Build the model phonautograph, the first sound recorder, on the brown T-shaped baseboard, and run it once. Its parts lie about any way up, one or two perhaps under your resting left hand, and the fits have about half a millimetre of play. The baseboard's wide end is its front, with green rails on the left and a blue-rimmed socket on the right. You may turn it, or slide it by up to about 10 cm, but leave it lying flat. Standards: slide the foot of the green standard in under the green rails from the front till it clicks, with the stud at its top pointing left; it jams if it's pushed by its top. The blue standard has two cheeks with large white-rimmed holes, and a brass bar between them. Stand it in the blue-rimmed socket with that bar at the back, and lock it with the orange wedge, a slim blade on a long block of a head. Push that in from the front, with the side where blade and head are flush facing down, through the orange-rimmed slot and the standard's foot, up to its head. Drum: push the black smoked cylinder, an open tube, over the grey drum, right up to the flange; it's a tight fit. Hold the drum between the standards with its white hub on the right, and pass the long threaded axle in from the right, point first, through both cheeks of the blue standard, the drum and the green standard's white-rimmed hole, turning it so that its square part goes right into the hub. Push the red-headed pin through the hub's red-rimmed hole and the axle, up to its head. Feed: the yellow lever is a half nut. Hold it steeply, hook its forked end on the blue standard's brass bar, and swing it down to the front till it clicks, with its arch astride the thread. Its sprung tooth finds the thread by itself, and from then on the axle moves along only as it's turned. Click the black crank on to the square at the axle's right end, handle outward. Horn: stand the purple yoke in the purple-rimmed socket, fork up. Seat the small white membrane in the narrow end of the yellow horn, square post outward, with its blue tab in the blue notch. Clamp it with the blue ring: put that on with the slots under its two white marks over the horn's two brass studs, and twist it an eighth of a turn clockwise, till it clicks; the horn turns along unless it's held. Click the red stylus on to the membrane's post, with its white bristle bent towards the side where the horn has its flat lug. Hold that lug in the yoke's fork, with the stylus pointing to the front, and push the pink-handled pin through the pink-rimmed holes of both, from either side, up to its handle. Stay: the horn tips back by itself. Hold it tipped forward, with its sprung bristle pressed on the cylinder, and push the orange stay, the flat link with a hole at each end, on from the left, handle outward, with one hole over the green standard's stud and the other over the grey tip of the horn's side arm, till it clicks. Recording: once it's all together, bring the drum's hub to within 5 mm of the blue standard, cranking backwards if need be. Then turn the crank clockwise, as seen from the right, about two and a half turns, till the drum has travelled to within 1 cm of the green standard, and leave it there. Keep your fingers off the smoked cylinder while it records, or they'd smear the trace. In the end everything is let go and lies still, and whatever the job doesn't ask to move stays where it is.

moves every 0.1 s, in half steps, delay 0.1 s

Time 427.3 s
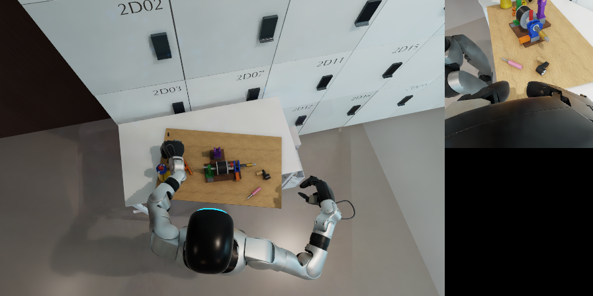C569 R584756304421558521530506595019e576732239 L452791352479598506514497599039e452742292

R500500500500500500505 L499504497
R500500500500500500505
R500500500500500500505
R500500500500500500505
R500500500500500500505 L501502498500500500463
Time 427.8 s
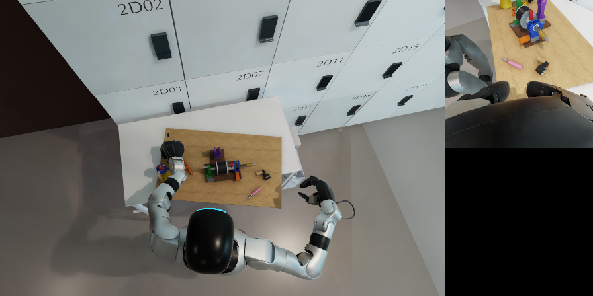C569 R584756304421558521530506595019e576732239 L452791352479598505514498599039e452742292

R500500500500500500505 L501502498500500500463
R500500500500500500505 L500502500500500500469
R500500500500500500505 L500502500500502500481
R500500500500500500505 L501502498500502500483
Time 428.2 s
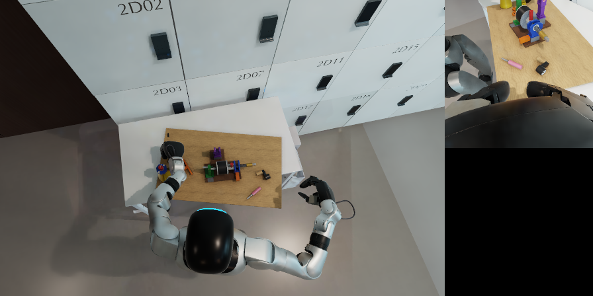C569 R584756304421558521530506595019e576732239 L452791352479598505514498599021e452742291

R500500500500500500505 L501502498500500500483
R500500500500500500505 L501502498500500500483
R500500500500500500505
R500500500500500500505
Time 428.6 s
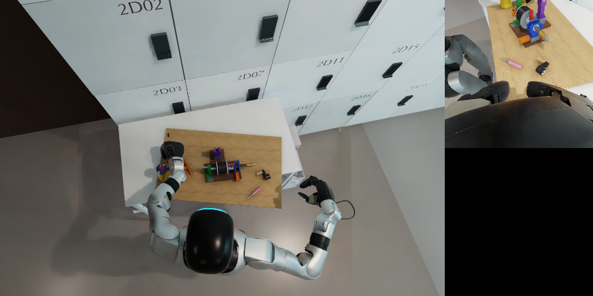C569 R584756304421558521530506595019e576732239 L452791352479598506514497599021e451742291

R500500500500500500505
R500500500500500500505
R500500500500500500505 L503480499
R500500500500500500505 L503458499
R500500500500500500505 L511440505502504501490
R500500500500500500505 L522430515504508502490
R500500500500500500505 L540426519502516501490
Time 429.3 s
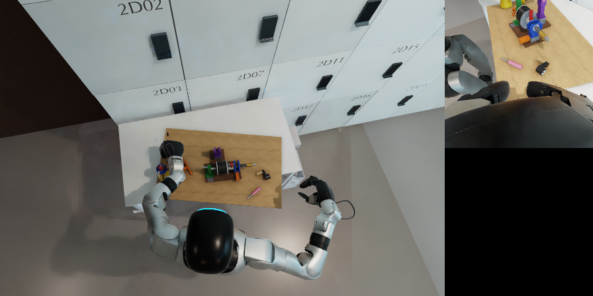C569 R584756304421558521530506595019e576732239 L453786351479598503515500599021e448740292

R500500500500500500505 L549424517501520503490
R500500500500500500505 L548432512500520504490
R500500500500500500505 L553438506501522507490
R500500500500500500505 L556438503500524509490
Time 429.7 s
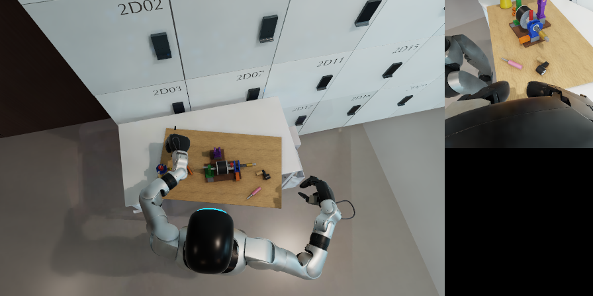C569 R584756304421558521530506595019e576732239 L460776353478598503526502597021e446734294

R500500500500500500505 L562436501502526510490
R500500500500500500505 L563436498500530513490
R500500500500500500505 L564438491501532516490
R500500500500500500505 L553448492502526514490
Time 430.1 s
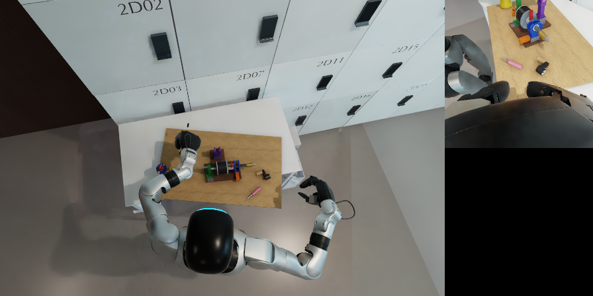C569 R584756304421558521530506595019e576732239 L471767352472596505541507591021e447729297

R500500500500500500505 L553450488504526515490
R500500500500500500505 L558446486505530518490
R500500500500500500505 L547454490506524514490
R500500500500500500505 L546456487507526517490
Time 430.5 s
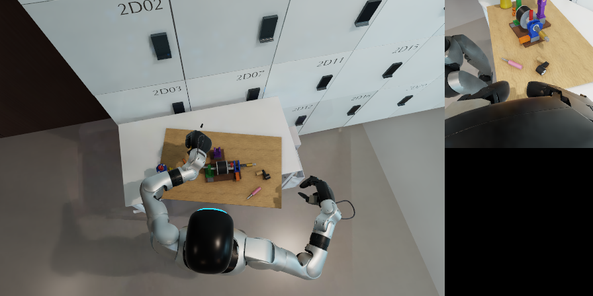C569 R584756304421558521530506595019e576732239 L480760349464593509555513583021e450725300

R500500500500500500505 L549452482507528521490
R500500500500500500505 L556446476510534525490
R500500500500500500505 L553450474511534528490
R500500500500500500505 L546454474511532528490
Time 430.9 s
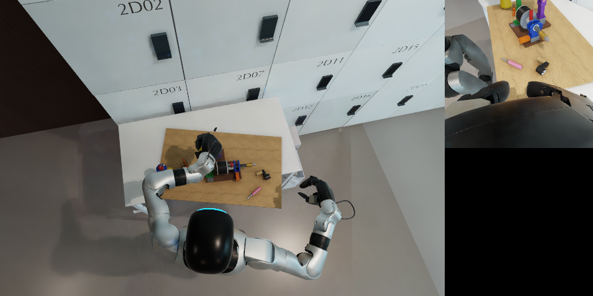C569 R584756304421558521530506595019e576732239 L488754344453587518566520572021e453720302

R500500500500500500505 L544454473512532530490
R500500500500500500505 L537456474515530529490
R500500500500500500505 L536460473515532529490
R500500500500500500505 L530462475515530529490
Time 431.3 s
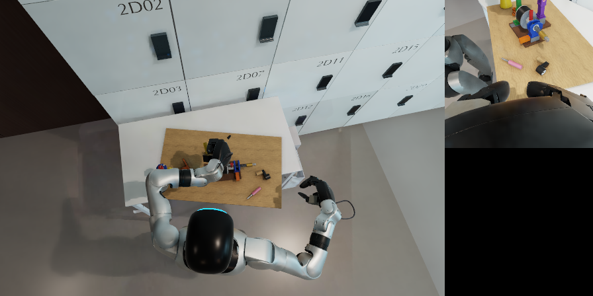C569 R584756304421558521530506595020e577732239 L495748339443575532574531560021e457715304

R500500500500500500505 L528462474516528530490
R479500521500492509505 L522466477515526528490
R457500542502484519505 L519470480515524525490e511486501
R450502547500482522505 L514474485513518520490e508490502
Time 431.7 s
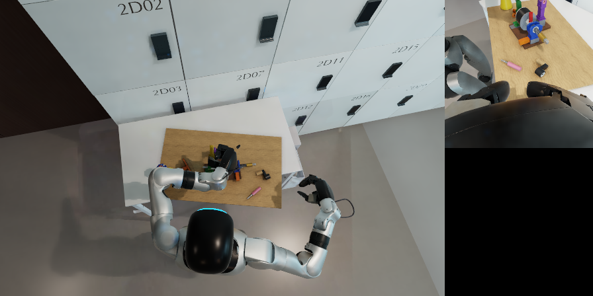C569 R582756307419556520527505596020e577733241 L499744334436561547576542549021e460711304

R446508543498480523506 L516474486513518520490
R440508542497478525506 L516472486514518518490
R439504543498478523506 L513474486513518520490
R436502540497476521508 L509478487513518520490
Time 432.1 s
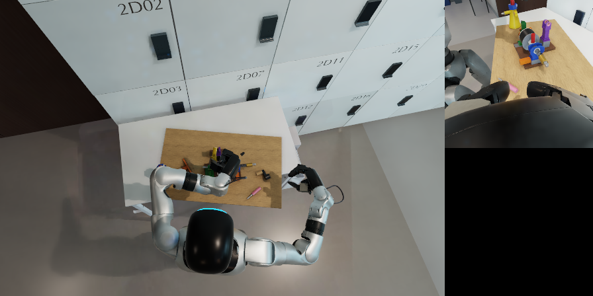C569 R572755316411544510515507599020e576735251 L501742331434549557575550543021e461709304

R431498540497474519507 L509480487513518520490
R429496541498472517507 L509480487513518520490
R426492537497472514508 L509480487513518520490
R426492533497472512507 L506482487513516520490
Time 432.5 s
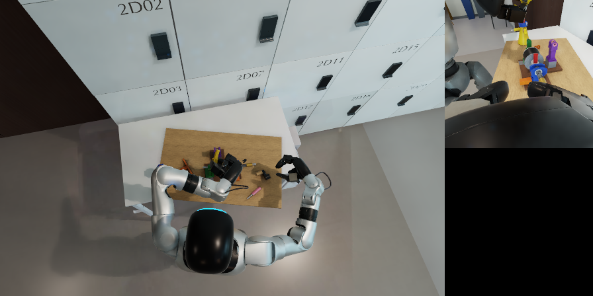C569 R561754324406533497499507600022e574737261 L502740328435537567572558538021e463707304

R426488533497470510506 L504484487512516521490
R450494520496480507506 L504486493509512513490
R449492517498480504506 L503488495507512512490
R438486518498476504506 L501488494508512515490
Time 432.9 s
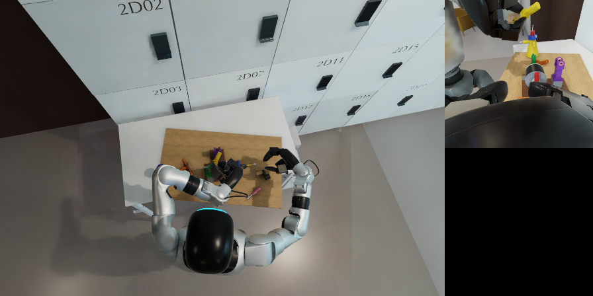C569 R550752329405526483485507599024e570737270 L502739326437526573567565534021e464704304

R422478527500470504505 L503488490511516519490
R446488516499478502505 L502490492507512512490
R446488511498480499505 L501492494507512512490
R435482510501476498505 L498492495507512517490
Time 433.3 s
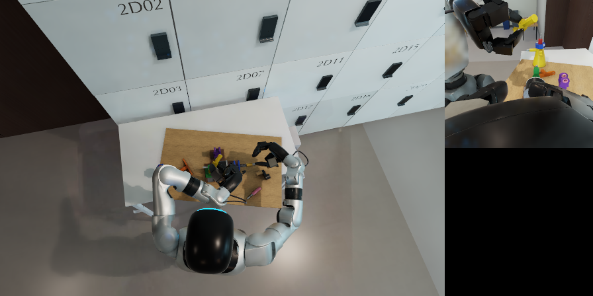C569 R539749333407524471471506596024e566736277 L501739324441517579563572531021e465703304

R418474513500470500505 L496494494507514521490
R443484508500478500505 L500494496506510514490
R443486503499478497505 L495502496504512515490
R436484500502476496505 L494508495503512517490
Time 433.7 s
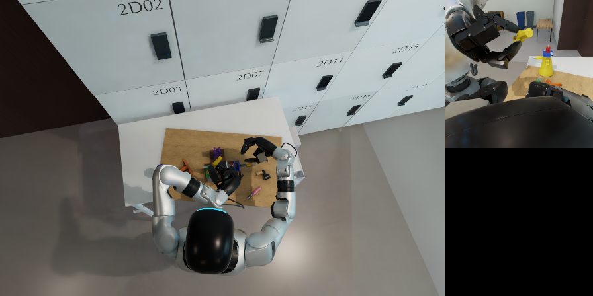C569 R528746335412522459459506591024e561735283 L500740323445509583556578529021e465702304

R422478500504474497505 L491508496504514520490
R445486498502482496505 L496502498505510513490
R456490494502486496505 L497508501502510510490
R460492491502488496505 L496514505500508509490
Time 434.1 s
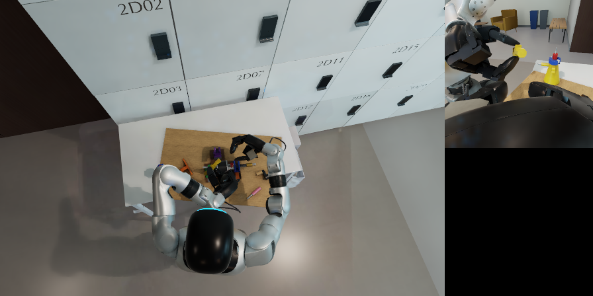C569 R519744335417523449449506586024e557734287 L498742322450503586549584526021e465702304

R455488491504486497505 L494516504500508509490
R461488494504488495505 L493514505501504507490e490516502
R469488496504490495505 L496510505502504505490e490516502
R474492494504492497505 L500502504
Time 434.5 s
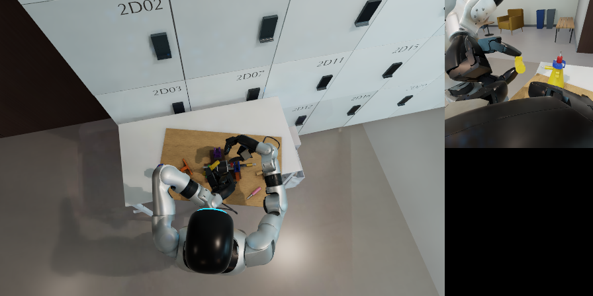C569 R513743334420523445445507583024e555734288 L497746322453501588544587522021e465704304

R476492490504494497505 L504492506
R476492490505494498505 L505492504
R477494489504494497505 L505492504
R478496491503496499505 L505492504
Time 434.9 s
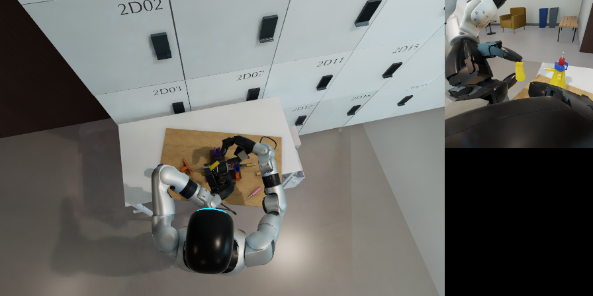C569 R510743332421524443443506582024e554734288 L496747322454500589543588522021e464705304

R483496494503496499505 L505492504
R488496497503496499505 L505494504
R490496497504496497505 L504496502
R492496498504496497505 L502496501
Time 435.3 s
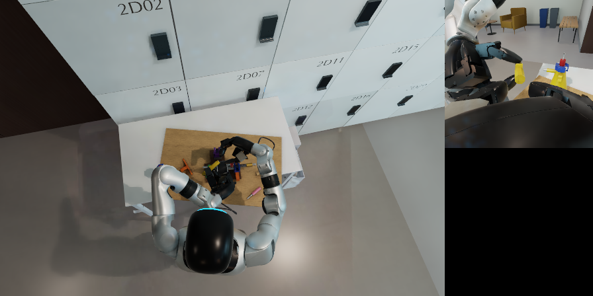C569 R509743332421524443443506582024e554735288 L497746322454500589544587522021e464705304

R492494498503496499505
R492494498503496499505
R494494499503496499505
R496496498503498499505
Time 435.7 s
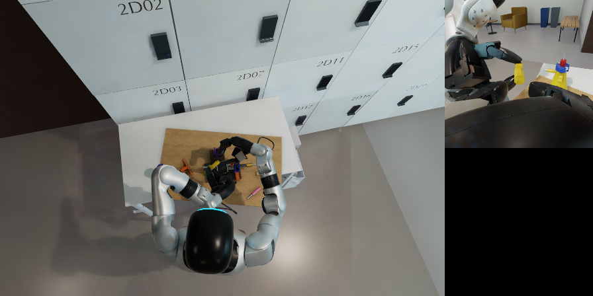C569 R509743331422524442442506581024e554735288 L497746322454500589544587523021e464705304

R496498498501498498505
R498498499500500500505
R500500500500500500505
R500500500500500500505
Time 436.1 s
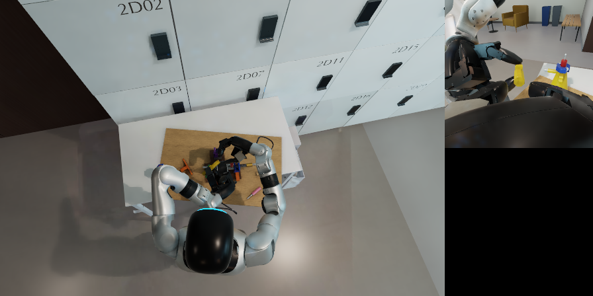C569 R508743331423525442441506581024e554735288 L497746322454500589544587523021e464705304

R500500500500500500505
R492502494500500500505
R483506489498500499505
R485506490498502499505
R487506491498502499505
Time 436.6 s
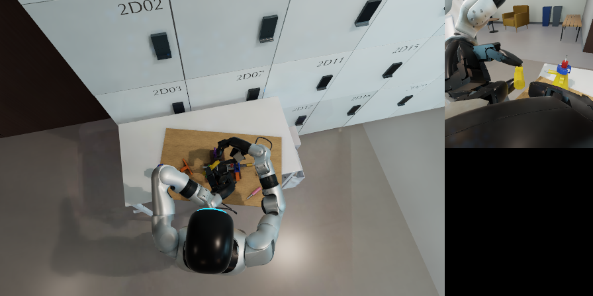C569 R506743330423525442441506581024e553735288 L497746322454500589544587523021e464705304

R487508491499502497505
R485508490499500497505
R490506493499500497505
R492506494500502500505
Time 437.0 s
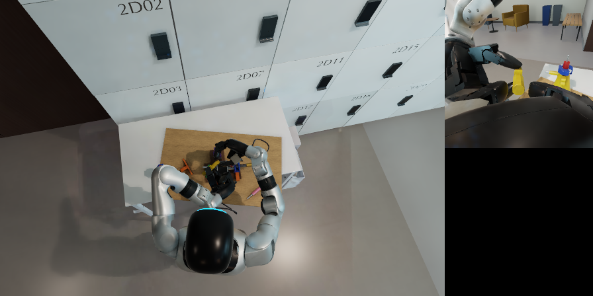C569 R504743329423526442441507581024e553736288 L497746322454500589544587523021e464705304

R490508493500502500505
R487508491498502499505
R488506492498500499505
R494506495498502499505
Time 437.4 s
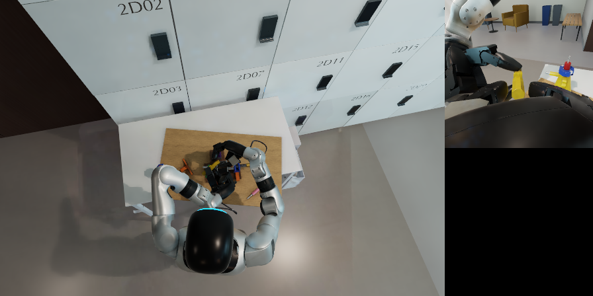C569 R502744327423526442441507581024e553737287 L497746322454500589544587523021e464705304

R498506499500502500505
R500504500500502500505
R500504500500500500505
R500504500500500500505
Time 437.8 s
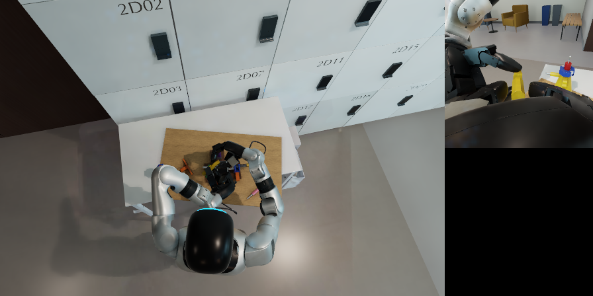C569 R502744327423525442442507581024e552738287 L497746322454500589544587523021e464705304

R500504500500500500505
R500504500498500499505
R500502500498500499505
R500500500500500500505
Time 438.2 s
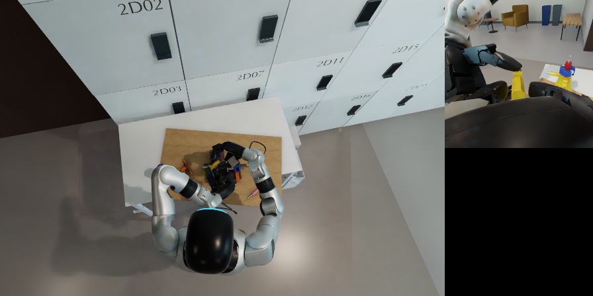C569 R502745327423525442442507581024e552738287 L497746322454500589544587523021e464705304

R500498500500500500505
R500498500500500500505
R500498500500500500474
R500498500500500500474
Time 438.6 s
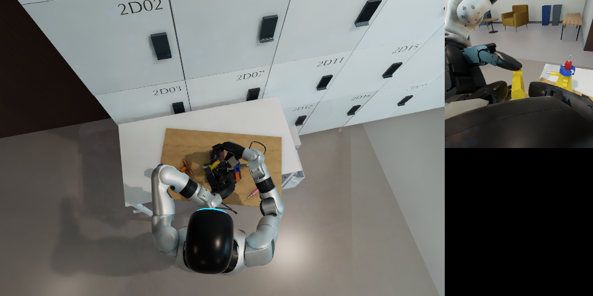C569 R502745327423525442442508581022e552738287 L497746322454500589544587523021e464705304

R500498500500500500483
R499498502501500498492
R499500502501500498492
R499500502503500499492
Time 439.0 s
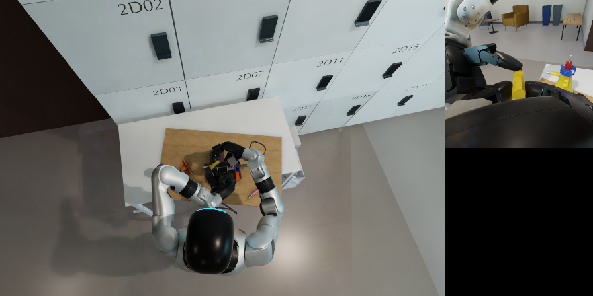C569 R502745327423525442441508581011e552738287 L497745322454500589544587523021e464704304

hold
hold
hold
hold
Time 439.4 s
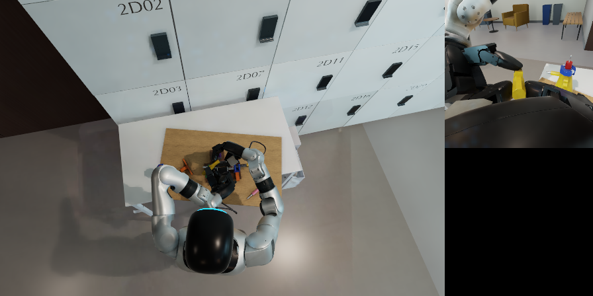C569 R502745327423526442441508581011e552738287 L497745323454499589544587524021e464704304

L500502500498500499515
L500502500498500499515
L500500500500500500513
L500500500500498500508
L500500500500498500507
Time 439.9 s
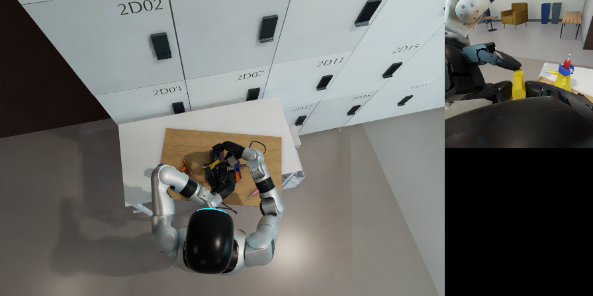C569 R502745327423527442442507581011e552738287 L497746322454500589544587523025e464704304

L500500500500500500506
L500500500500500500505
L500500500501500498505
L499500502501500498505
L500500500501500498505
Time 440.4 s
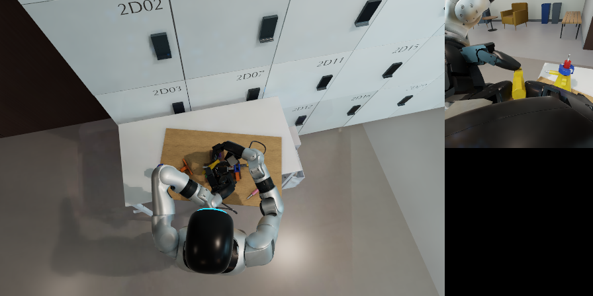C569 R502745327423527442442507581011e552738287 L497746322454500589544587523027e464704304

L500500500500500500505
L500500500500500500505
hold
L510500480
L519500460
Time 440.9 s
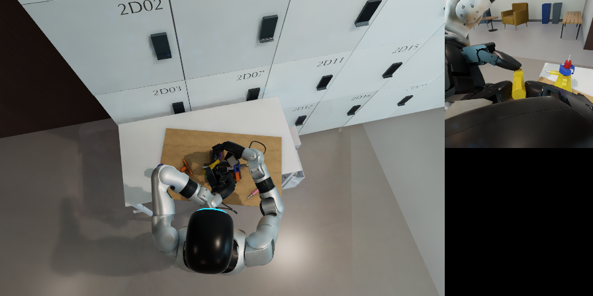C569 R502745327423527442442507581011e552738287 L497745322454500589545586523027e464705304

R499482506513498495492 L521490461498496495500
R496464513529496492492 L518478473499492488500
R493454519539492488492 L516468486494486477500
R496456522544492488492 L519462489488482470500
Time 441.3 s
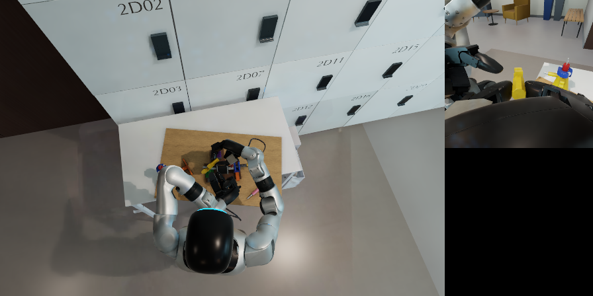C569 R501741328425533443440501580011e552736288 L501744317452502588548584524027e468706304

R500466522543492485492 L517468488479482465500
R504472524543492485492 L516474486474482467500
R507478526542492483492 L517484484469484467500
R510482529542492483492 L516490481467486468500
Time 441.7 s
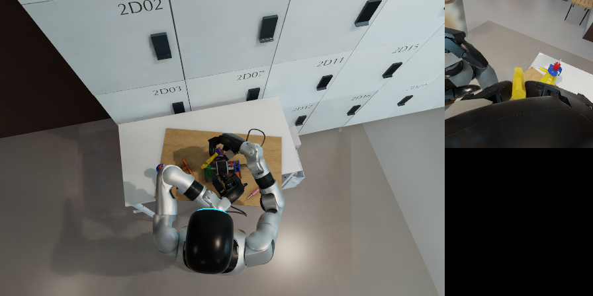C569 R500734331431552449434486574011e552732291 L504739315445522581561577520027e468704304

R516490530542494483492 L514492480467488468500
R521494530543494481492 L514494480464488469500
R528498529543494481492 L515496478463490471500
R531500528542494478492 L515496478463490471500
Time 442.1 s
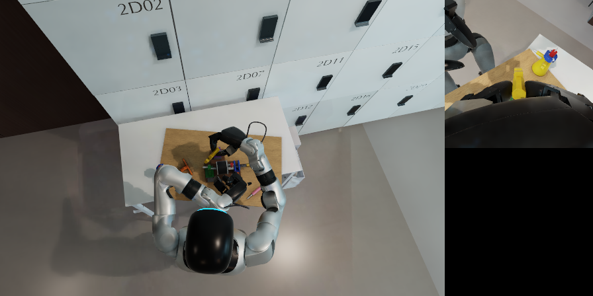C569 R502733336440569460429476566011e553729292 L506738312446547569573568511027e465704304

R533504527542494478492 L512496479463490471500
R536506527542494478492 L511496481463490471500
R540508522540494477492 L510494480461490470500
R542508518538492476492 L511494481463492471500
